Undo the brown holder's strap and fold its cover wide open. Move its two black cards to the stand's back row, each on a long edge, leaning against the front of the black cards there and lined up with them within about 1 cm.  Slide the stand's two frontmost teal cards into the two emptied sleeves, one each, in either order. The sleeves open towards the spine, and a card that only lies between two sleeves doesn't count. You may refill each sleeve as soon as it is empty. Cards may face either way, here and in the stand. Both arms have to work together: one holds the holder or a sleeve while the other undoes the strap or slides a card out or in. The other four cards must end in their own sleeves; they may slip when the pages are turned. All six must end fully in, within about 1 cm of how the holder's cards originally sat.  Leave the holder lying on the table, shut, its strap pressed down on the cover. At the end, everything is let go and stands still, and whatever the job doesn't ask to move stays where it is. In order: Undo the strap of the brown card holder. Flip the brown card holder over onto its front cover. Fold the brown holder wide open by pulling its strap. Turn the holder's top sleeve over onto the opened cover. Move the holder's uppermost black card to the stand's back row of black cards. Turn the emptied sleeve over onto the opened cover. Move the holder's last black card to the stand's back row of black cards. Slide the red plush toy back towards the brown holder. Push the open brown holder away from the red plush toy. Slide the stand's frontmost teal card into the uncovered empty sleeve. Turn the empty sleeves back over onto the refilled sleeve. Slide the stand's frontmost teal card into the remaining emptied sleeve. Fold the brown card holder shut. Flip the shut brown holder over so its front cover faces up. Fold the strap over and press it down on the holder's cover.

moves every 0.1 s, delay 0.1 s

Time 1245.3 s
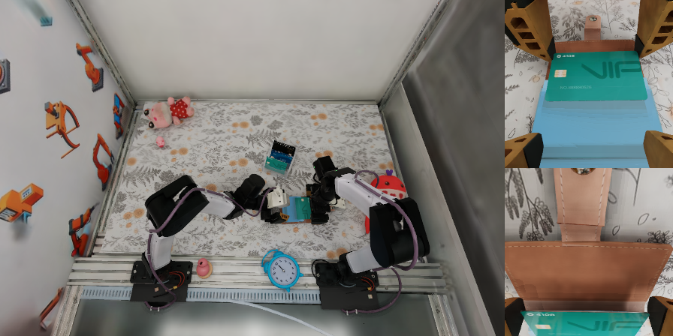C561 R548736333480598501503501400084 L528733333587550504503502400066

R495496503
R495495503
R495495503
R495495503
R496495503
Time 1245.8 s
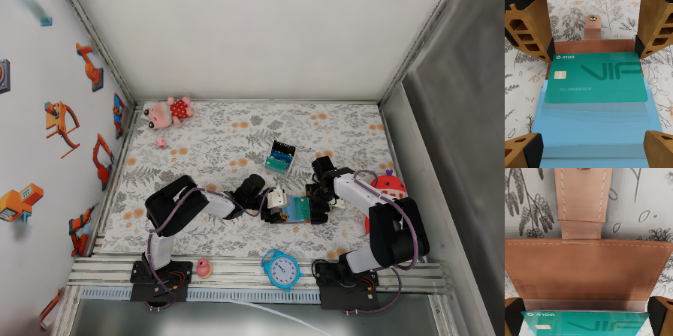C561 R548736333481598501503501400084 L528733333587550504503502400066

R496495503
R496495503
R496495503
R496495503
R496495503
R496496503
R496496503
R496497503
R496497503
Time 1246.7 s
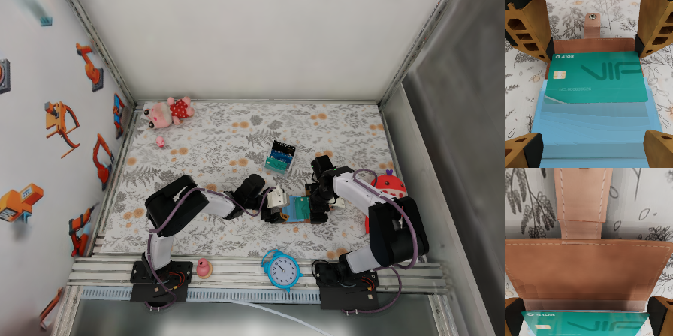C561 R548735333481598500503501400084 L528733333587550504503501400066

R496497503
R496497503
R496497503
R497497503
R497498503
R497498503
R497498503
R497498503
R497498503
R497498502
R497498502
R497499502
R497499502
R497499502
R497499502
R497500502
R497501502
R497501501
R495501501
R494501501
R493501501
R492501501
R491502500
R489502501
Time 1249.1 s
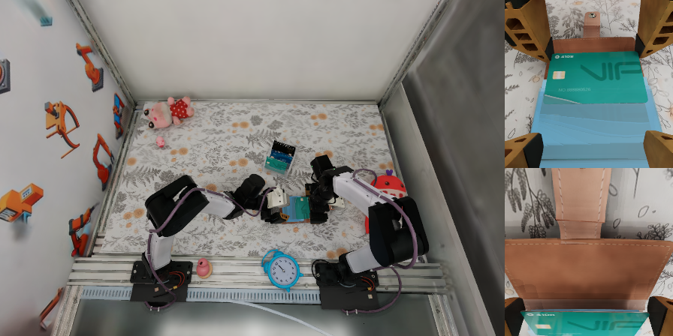C561 R547735333482598500503500400084 L528733333587550504503501400066

R490502501
R491501501
R492501501
R492502501
R492502501
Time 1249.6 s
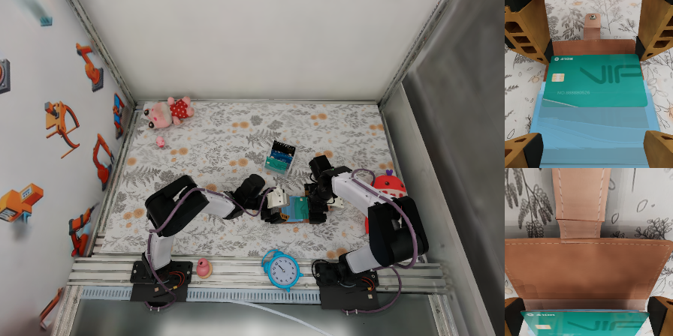C561 R547735333482598500501500400084 L528733333587550503503501400066

R492501501
R493501501
R493502501
R493502501
R493501501
R493501501
R493501501
R493501501
R495502501501498502490
R497502501
R500502500
R502502500
R502502500501498502514
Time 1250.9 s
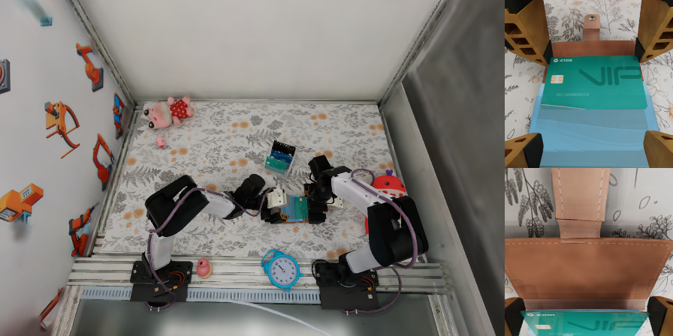C561 R546735333482598500501501400084 L528733333587550503503501400066

R502502500
R503502499500499502508
R511504497500499497500
R515505497500499494500
R516506497500499493500
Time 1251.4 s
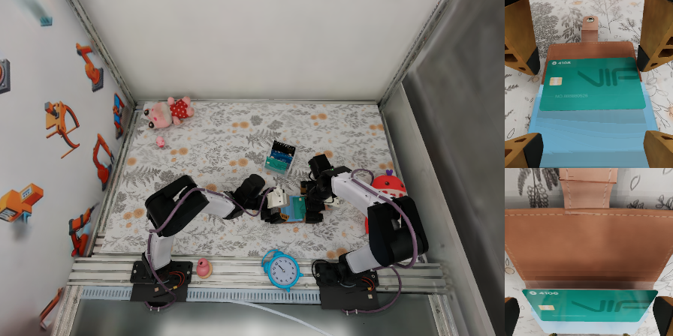C561 R542734335473596501502502400092 L528733333587550503503501400066

R517506497500499492500
R518506497500499492500
R518506497500500492500
R518506497500500492500
R518506497500500492500
R519507495499500491500
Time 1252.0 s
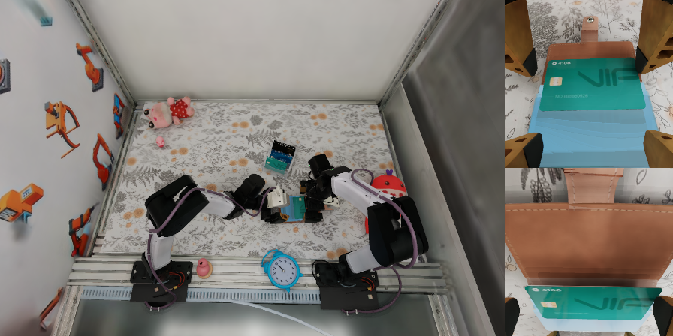C561 R542734335472596502502503400092 L528733333587550503503501400066

R520507495499500491500
R518507494499499491500
R518507494499499491500
R518507494499499491500
R518507494499499491500
R518506494499499492500
R517506494499499492500
R516506493498500493500
R516506493498500493500
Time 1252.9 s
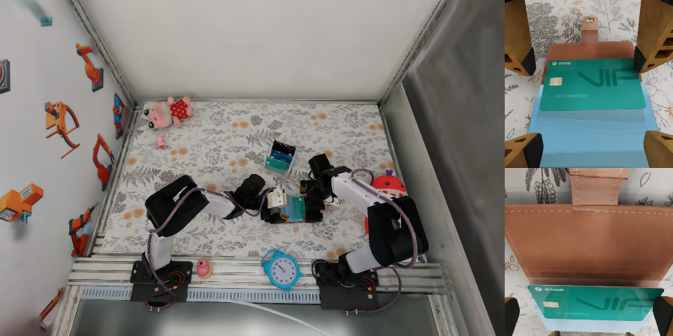C561 R542734335473596503503504400092 L528733333587550503503501400066

R515506493498500493500
R515506493498500493500
R515506493498500493500
R515506493498500493500
R515506493498500493500
R515506493498500493500
R514506493498500493500
R512505493498500494500
R510505493498500495500
R509505493498500495500
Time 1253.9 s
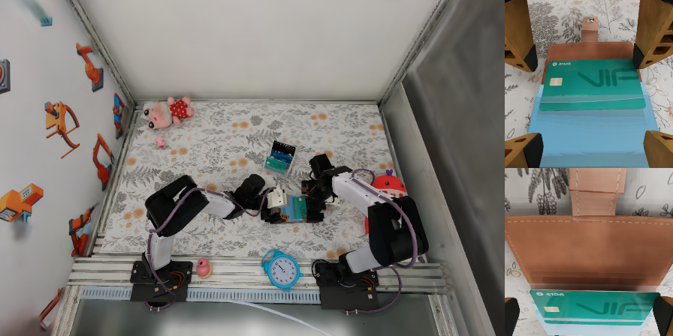C561 R543734335475597503503503400092 L528733333587550503503501400066

R509505494498499495500
R509505494499499496500
R508504494499499496500
R508504494498500496500
R508504494498500496500
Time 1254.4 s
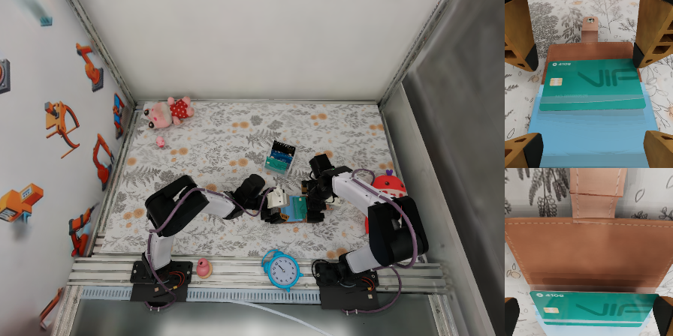C561 R544734335476597502503503400092 L528733333587550503503501400066

R508504494498500496500
R508504494498500496500
R508504494498500496500
R508504494498500496500
R508504494498500496500
R507504494499500496500
R506504494499500497500
R505504495499500497500
R505504495
R505504495
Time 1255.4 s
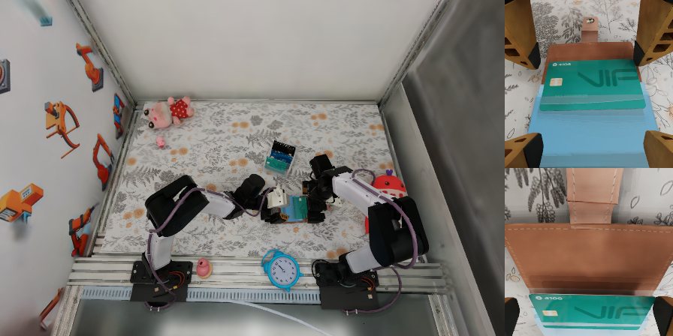C561 R545735335477597502503503400092 L528733333587550503503501400066

R504503495
R505500497
R506497498
R509498498498502500492
R512500498497503503492
R509500499498503503494
R501499500499502507490
R496499501500502509490
R496498502500503511495
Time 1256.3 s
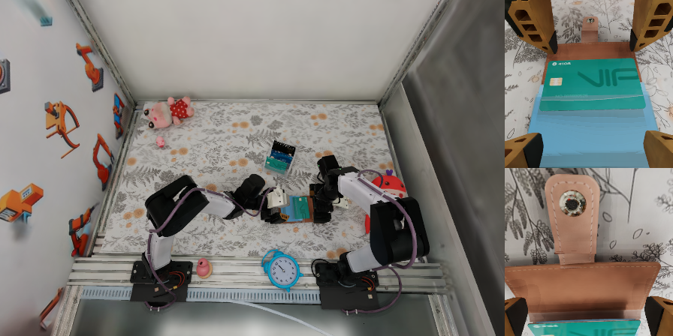C561 R552736333480598499498499400076 L528733333587550503503501400066

R491498503501502510488
R486497505502500510488
R483497506502499510481
R482498507502500510487
R482498507503500510493
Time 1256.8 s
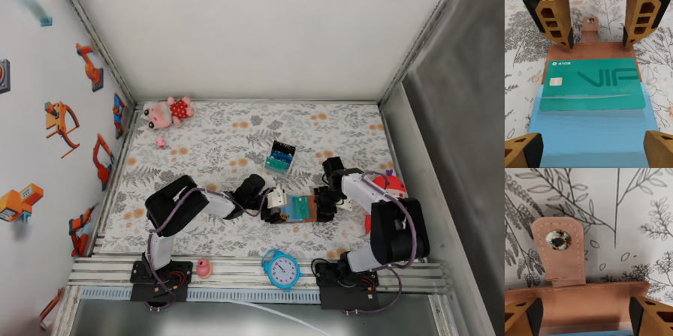C561 R554737332479598498496497400053 L528733333587550503503501400066

R483498507503500510500
R483497508503500510500
R483495509503500510500
R483495510503500509500
R483495510503500509500
R483495510503500509500
R483495510503500509500
R483495510503500509500
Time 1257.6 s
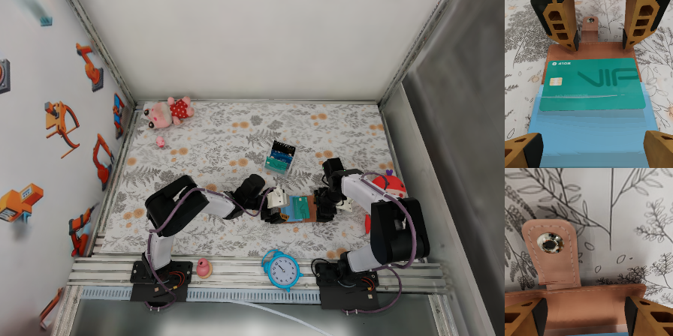C561 R554738332478598498496497400053 L528733333587550503503501400066

R484496509503500509500
R487496508503501507500
R491496507502501505500
R493497505501501504500
R494497504501501503500
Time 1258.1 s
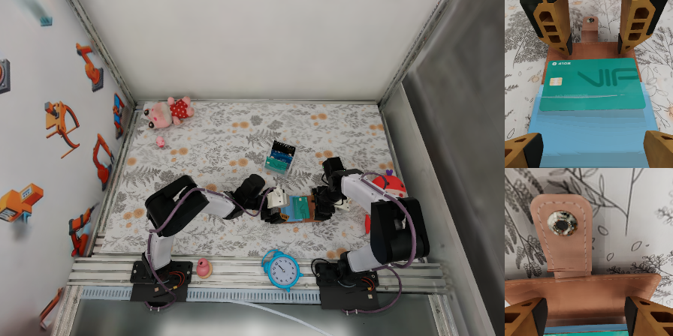C561 R551737333473596500497499400053 L528733333587550503503501400066

R494497504501501503500
R495497504
R495497504
R495497504
R495497504
R495497503
R496498503
R497498503
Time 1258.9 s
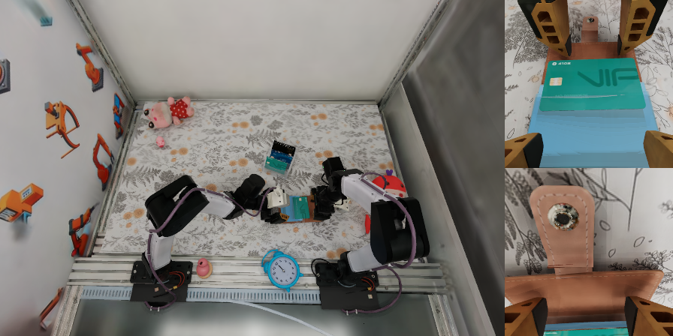C561 R551737333472596500497499400053 L528733333587550503503501400066

R497498503
R498498503
R498498502
R498498502
R498498502
R498498502
R498498502
R498498502
R498498502
R499499502
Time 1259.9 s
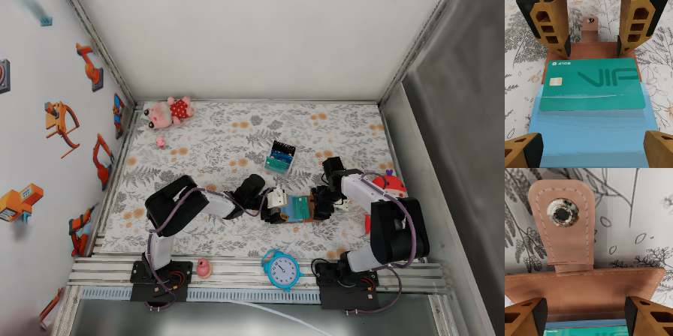C561 R550737334471596500496499400053 L528733333587550503503501400066

R499499502
R499499502
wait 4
R498499500500498500500
R497499500500497500500 L500501500
R495499500500495500500
R495499498499494500500
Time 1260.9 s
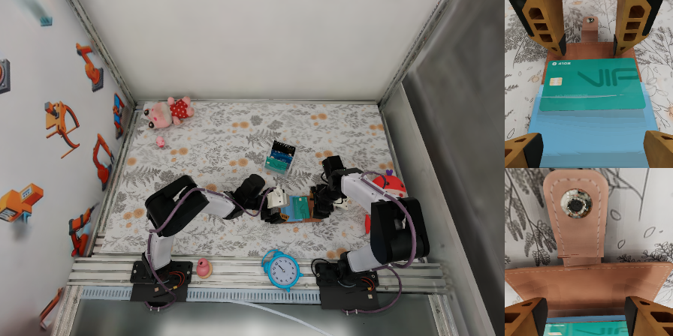C561 R550736335471596502496500400053 L528733333587550503503501400066

R494500497499495500500
R494501496499496499500
R494501495498497499500
R493501495498497499500
R492501495
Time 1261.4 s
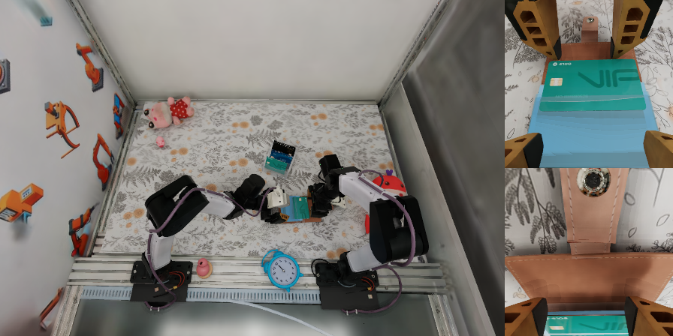C561 R548736336472596501499501400053 L528733333587550503503501400066

R490501495
R488501495
R487501495498500502500
R486501495498500503500
R484501494498500503500
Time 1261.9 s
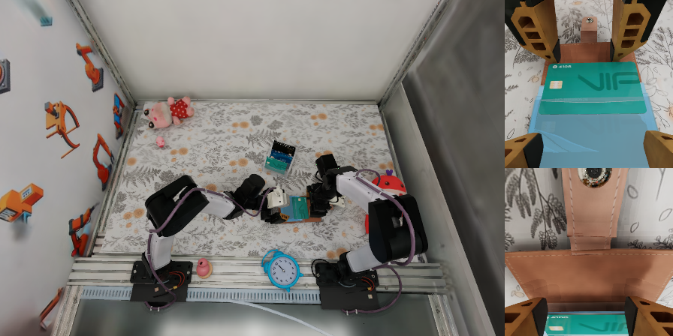C561 R547736336475597501500501400053 L528733333587550503503501400066

R485501494498499504500
R485501494498499505500
R485501494497499506500
R485501494498499506500
R485501494498499506500
R485501494498499506500
R485501494497499506500
R485501494497499506500
R485501494498499506500
R485501495498499506500
R485501495498499506500
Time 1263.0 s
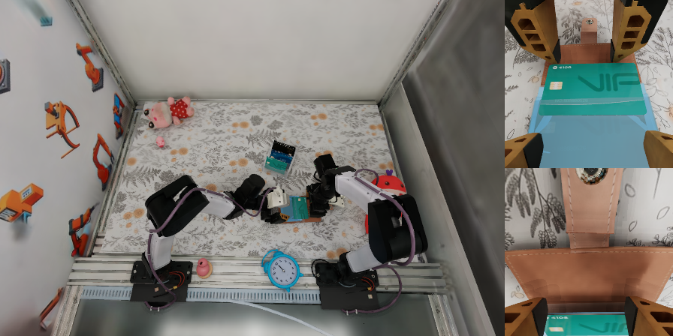C561 R547736336476597501499501400053 L528733333587550503503501400066

R485501494498499506500
R485501494498499506500
R491501495498498506500
R496502495497498506500
R499502495498498506500
R502502495498498506500
R503502495498498505500
R505503495498498504500
R507504494498498502500
R509505494
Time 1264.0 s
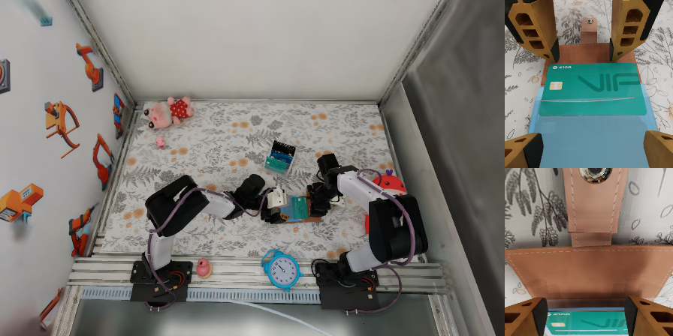C561 R547735336471596501500501400053 L528733333587550503503501400066

R509505493
R510506493
R509506492
R507506492
R506506491497499499500
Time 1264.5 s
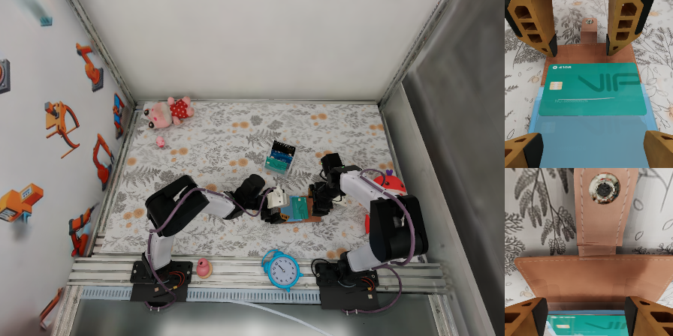C561 R549735337470596502500502400053 L528733333587550503503501400066

R505506491497499499500
R505505491497499499500
R505505491497499499500
R505505491497499499500
R505505491497499499500
R505505491497499499500
R505505491497499499500
R504505491
R503504493
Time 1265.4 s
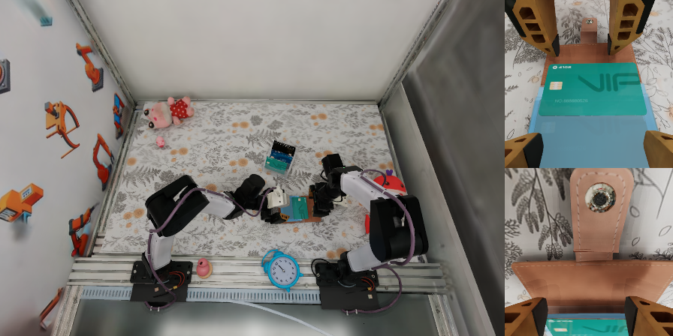C561 R550736336471596501501501400053 L528733333587550503503501400066

R502503494
R502502495
R502502495
R502502495
R502502495
R502502495
R502502495
R502502496
R501501497
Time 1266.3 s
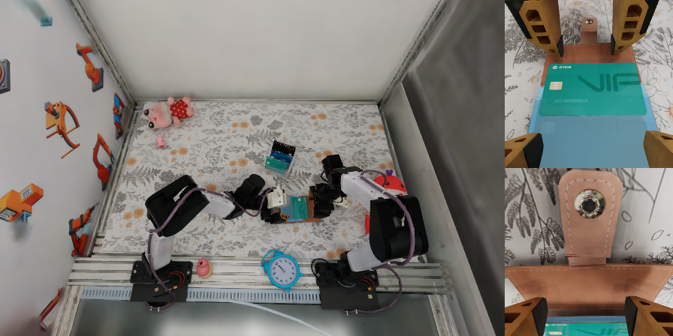C561 R550736335471596500501500400053 L528733333587550503503501400066

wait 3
R500501500 L500498501
L499495501498501501500
L495494501
L491494501
L488494500
L485494498
L482496498
L482497499
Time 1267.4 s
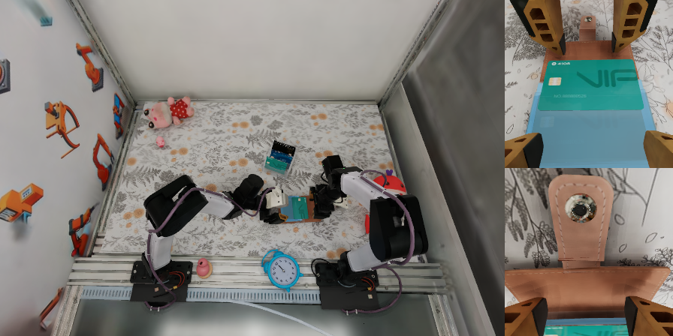C561 R550737334471596499501499400053 L526734332587550502503500400066

L484497500
L485498501
L487498501
R499500500 L489499501
L494496502
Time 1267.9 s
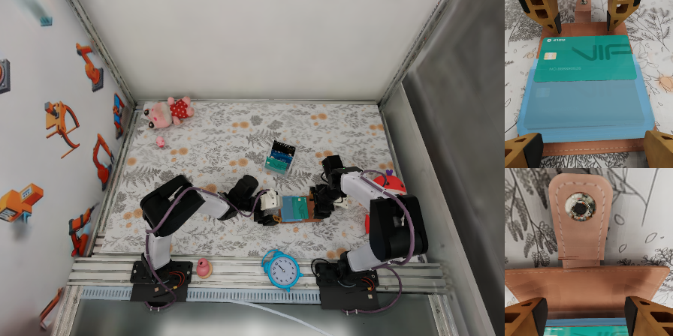C561 R550737334471596499501499400053 L520738331584554501501499400066

R498501500 L501489507502499495500
R497500501 L501492507501499495500
R498500501 L501491507501499495500
R498500502 L501491507501499496500
R498500502 L501491507501499496500
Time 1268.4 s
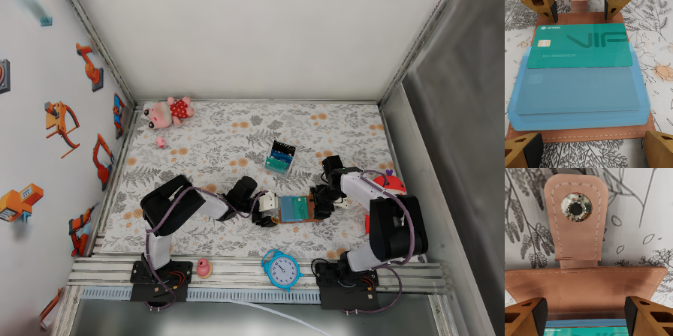C561 R550737334471596498501499400053 L520738331585553500501499400066

R498500502 L501491507501499496500
R498500502 L501491507501499496500
R498500502 L501491507501499496500
R498499502 L501491507501499496500
R498500502 L501492507501499497500
R499500502 L501492506501499497500
R499500502 L502492504501500497500
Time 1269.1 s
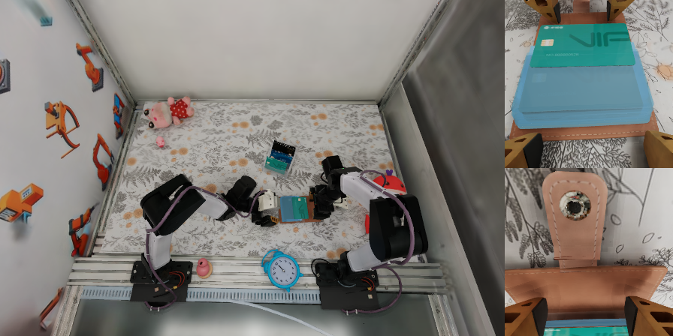C561 R550737334471596498501499400053 L520738332585553501501499400066

R499500502 L503492503501500497500
R499500502 L503492503501500497500
R499500502 L503492503501500497500
R499499502 L503492503501500497500
R499500502 L503492503501500497500
L503492503502500497500
L503492502
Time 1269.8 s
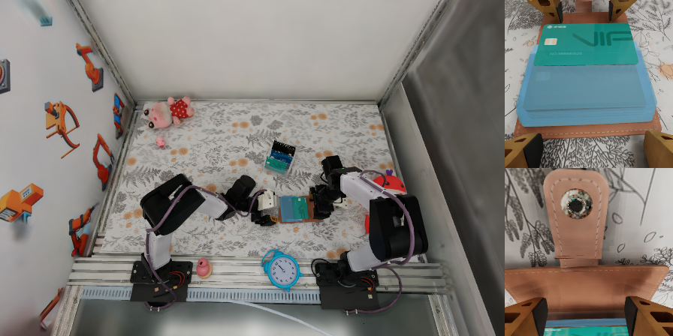C561 R550737334471596499501499400053 L519738332585552501502499400066

L504492501
L504492501
L504492502501499498500
L504492502501498499500
L504492502500498499500
L504492503500497500500
